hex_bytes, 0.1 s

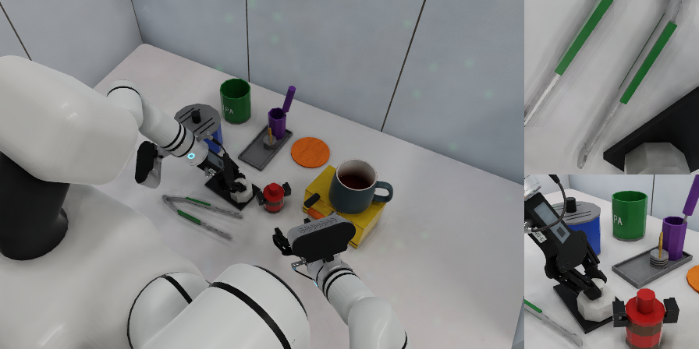R 60 744 409, -28 56 78, 94 1 33, 57. L -50 782 548, 58 81 7, -10 -1 99, 24. Camera 835, 0 81 59, 100 0 0

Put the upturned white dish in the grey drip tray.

80080080080080080014580080080080C801805C49
